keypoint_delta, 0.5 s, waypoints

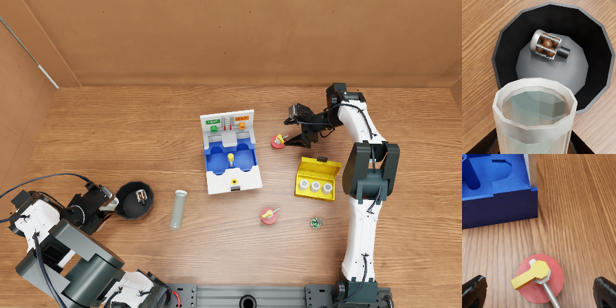R 185 835 514, -79 61 5, 7 0 100, 78. L -369 823 248, 33 83 44, 71 9 -70, 39. Camera 923, -1 89 46, 100 1 0

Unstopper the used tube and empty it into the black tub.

R499501501500499502500502493 L517492525467518478489517471
